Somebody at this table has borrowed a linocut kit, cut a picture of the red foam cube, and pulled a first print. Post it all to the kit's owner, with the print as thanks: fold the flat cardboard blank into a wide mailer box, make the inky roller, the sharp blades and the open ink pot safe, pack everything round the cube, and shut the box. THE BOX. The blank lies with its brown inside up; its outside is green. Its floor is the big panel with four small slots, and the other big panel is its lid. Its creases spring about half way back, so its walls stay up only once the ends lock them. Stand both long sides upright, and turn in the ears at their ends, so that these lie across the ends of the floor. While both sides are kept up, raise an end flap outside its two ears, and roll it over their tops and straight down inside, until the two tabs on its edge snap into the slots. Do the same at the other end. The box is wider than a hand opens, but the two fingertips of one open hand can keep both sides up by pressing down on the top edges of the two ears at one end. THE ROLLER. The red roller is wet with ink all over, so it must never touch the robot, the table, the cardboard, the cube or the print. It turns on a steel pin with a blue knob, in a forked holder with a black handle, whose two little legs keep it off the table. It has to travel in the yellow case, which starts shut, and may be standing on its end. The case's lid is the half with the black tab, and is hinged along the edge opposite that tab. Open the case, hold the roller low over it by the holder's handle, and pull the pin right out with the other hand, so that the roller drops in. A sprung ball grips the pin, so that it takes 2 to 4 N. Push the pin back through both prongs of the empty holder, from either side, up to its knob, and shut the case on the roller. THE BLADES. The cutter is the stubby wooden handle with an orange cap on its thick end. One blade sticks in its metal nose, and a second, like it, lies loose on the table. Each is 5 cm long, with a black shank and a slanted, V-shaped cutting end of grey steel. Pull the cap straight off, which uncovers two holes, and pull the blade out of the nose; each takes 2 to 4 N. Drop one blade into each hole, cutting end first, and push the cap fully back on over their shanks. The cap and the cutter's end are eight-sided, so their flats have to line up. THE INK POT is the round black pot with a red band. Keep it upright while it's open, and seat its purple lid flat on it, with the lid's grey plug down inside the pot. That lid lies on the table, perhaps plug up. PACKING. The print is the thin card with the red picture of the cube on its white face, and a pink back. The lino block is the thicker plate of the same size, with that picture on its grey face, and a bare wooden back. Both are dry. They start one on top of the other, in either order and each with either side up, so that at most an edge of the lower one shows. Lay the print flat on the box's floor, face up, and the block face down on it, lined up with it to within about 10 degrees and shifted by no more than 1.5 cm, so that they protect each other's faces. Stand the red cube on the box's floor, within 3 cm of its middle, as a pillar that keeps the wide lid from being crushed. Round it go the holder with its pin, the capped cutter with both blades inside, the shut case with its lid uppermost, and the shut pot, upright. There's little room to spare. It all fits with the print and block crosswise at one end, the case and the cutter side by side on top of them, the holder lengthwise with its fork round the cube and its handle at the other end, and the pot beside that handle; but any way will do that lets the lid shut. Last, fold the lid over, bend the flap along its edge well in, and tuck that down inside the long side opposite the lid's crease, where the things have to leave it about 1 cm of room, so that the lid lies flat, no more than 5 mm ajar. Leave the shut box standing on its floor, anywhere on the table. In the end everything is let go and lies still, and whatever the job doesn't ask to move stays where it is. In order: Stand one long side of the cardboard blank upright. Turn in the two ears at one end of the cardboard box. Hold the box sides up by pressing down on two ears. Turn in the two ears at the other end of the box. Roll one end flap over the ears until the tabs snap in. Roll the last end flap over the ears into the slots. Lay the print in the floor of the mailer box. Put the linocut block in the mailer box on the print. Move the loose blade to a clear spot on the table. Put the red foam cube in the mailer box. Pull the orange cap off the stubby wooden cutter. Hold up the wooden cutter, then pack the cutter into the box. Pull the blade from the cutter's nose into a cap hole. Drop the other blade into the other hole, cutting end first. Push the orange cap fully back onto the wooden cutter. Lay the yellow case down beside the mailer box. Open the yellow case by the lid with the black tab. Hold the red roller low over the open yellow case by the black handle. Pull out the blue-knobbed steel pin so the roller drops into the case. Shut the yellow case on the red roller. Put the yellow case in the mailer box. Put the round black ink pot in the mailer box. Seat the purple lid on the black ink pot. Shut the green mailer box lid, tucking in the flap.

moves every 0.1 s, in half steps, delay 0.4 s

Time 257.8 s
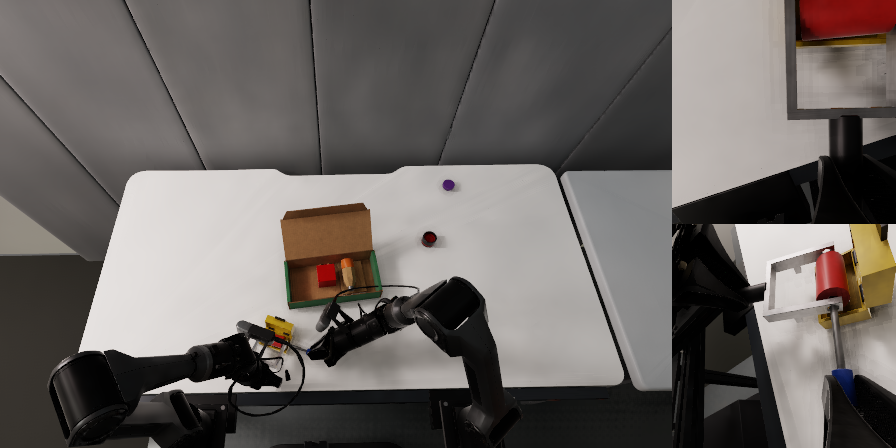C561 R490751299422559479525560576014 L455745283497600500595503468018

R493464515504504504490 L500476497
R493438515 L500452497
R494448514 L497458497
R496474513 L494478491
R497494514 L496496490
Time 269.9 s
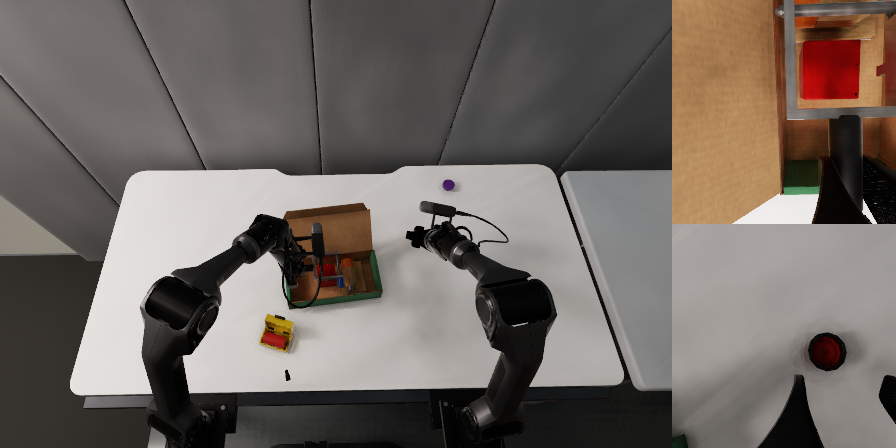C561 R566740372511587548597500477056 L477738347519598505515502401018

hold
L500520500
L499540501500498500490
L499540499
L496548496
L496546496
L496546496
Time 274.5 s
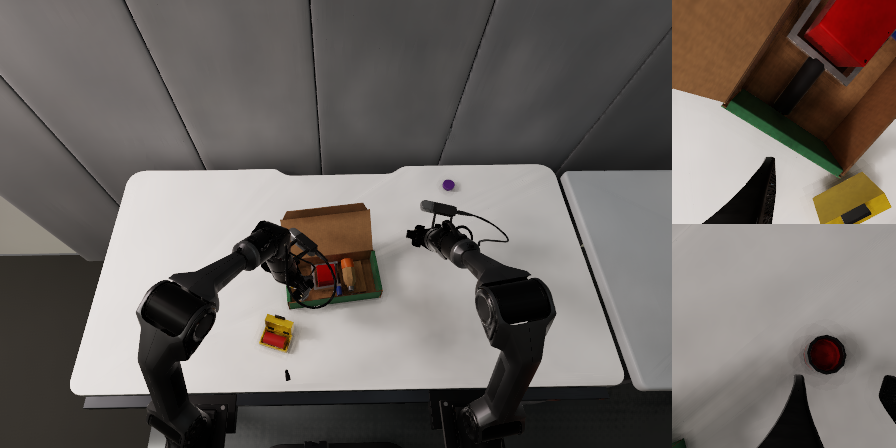C561 R567740373511587548597500477057 L472738330504599487581489442086

L485498467490480518500
L492500486496494507500
L495500489
L496500490
L496500490
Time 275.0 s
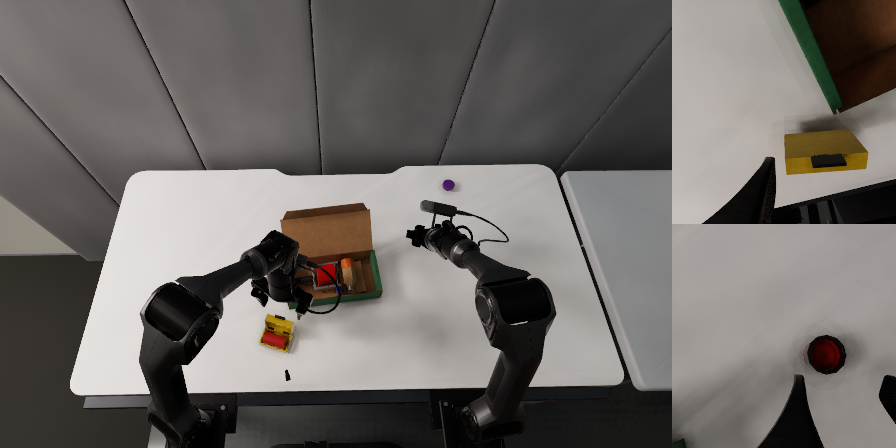C561 R567740373511587548597500477057 L469738319491596475595501468086

L496498493
L497498494
hold
hold
hold
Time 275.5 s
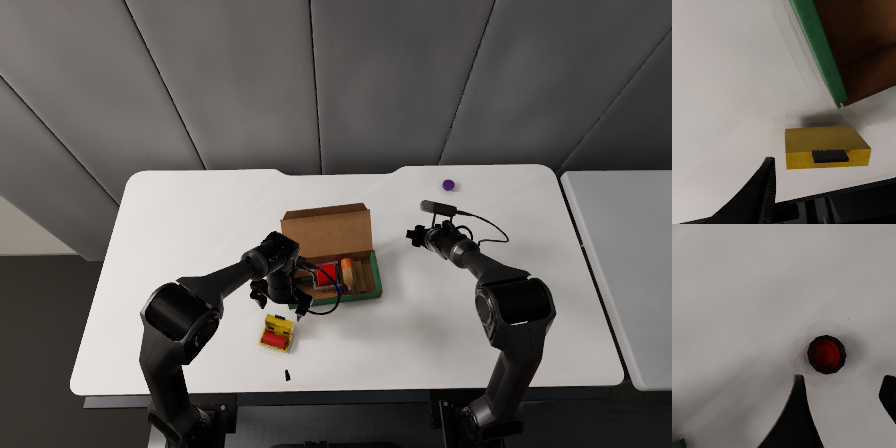C561 R567740373511587548597500477057 L468738318490596474595501469086

hold
L493534487490496504500
L488570476477492508500
L488572476480492508500
L493556484489494503500
L500528497
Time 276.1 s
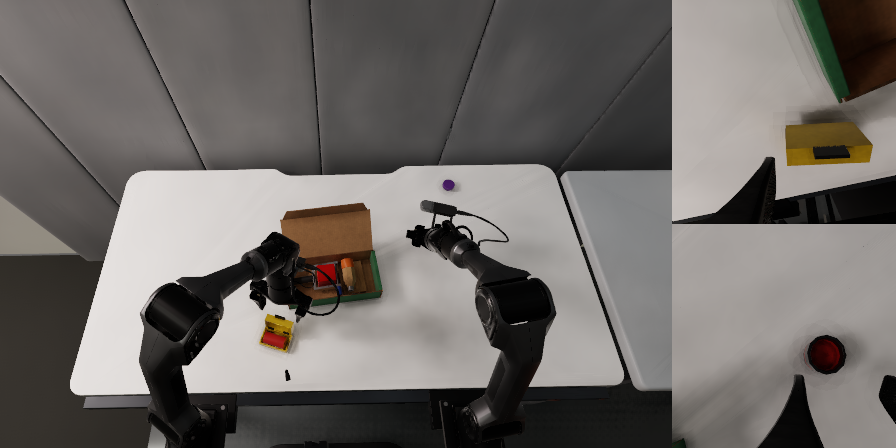C561 R567740373511587548597500477057 L468738318489596473595502468086

L504516501
L504510504500496497476
L503510503500496497476
L503510503500496497488
L503510503500496497494
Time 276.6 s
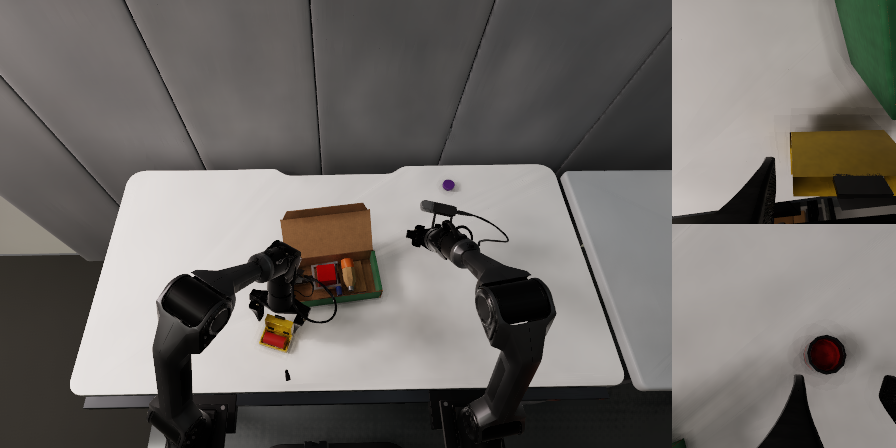C561 R567740373511587548597500477057 L466747314485592465595503470081

L503508503500496497494
L503508500499498499494
L501506496520498492504
L500506494540500487500
L503504494557500481500
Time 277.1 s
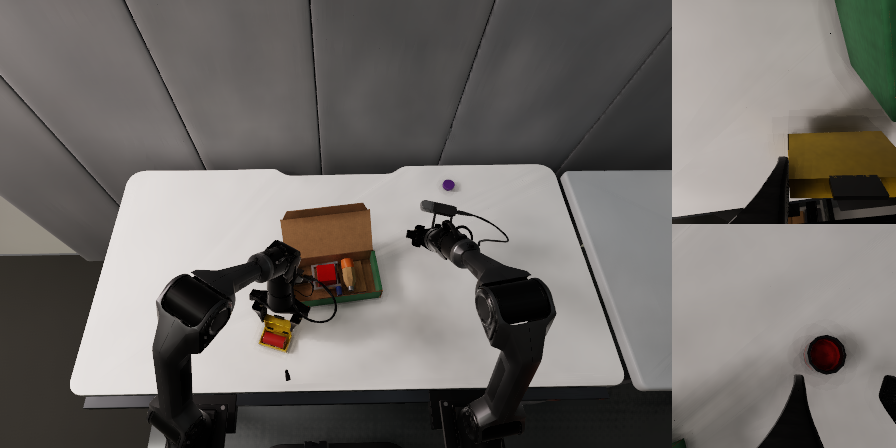C561 R567740373511587548597500477057 L466747314486592464596503471069

L502506493563502481500
L502506493564502480500
L500508492564502480500
L503508494551502484500
L503508497536504488500
